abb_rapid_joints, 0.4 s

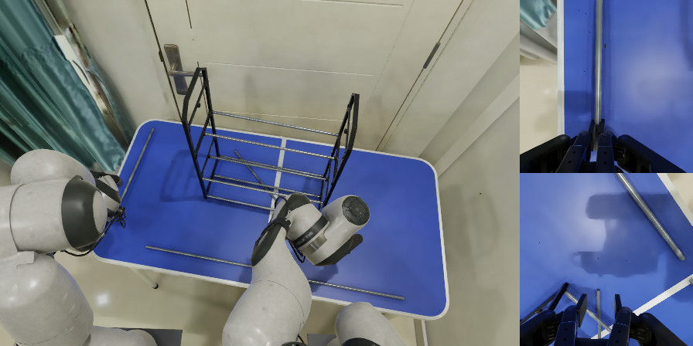R joints -55 -49 84 -163 86 130 97, 360 -206 96, 18 14 -97, -62 79 0, 40. L joints -5 19 18 -146 -54 168 73, 436 458 16, 17 -4 -99, -16 -99 1, 8. Camera -4 -36 1130, 49 0 -87, 3 -100 2
T_ROB_R: MoveAbsJ [-55.2,-48.9,83.6,-162.9,86.3,130.2,97.3], vmax, fine, tool0;
T_ROB_R: g_MoveTo 40.2;
T_ROB_L: MoveAbsJ [-4.8,19.1,18.0,-145.8,-53.9,167.7,73.1], vmax, fine, tool0;
T_ROB_L: g_MoveTo 8.3;

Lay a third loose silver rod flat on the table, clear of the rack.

T_ROB_R: g_MoveTo 39.9;
T_ROB_L: MoveAbsJ [-4.0,18.9,16.7,-146.6,-55.8,169.7,74.0], vmax, fine, tool0;
T_ROB_L: g_MoveTo 0.1;
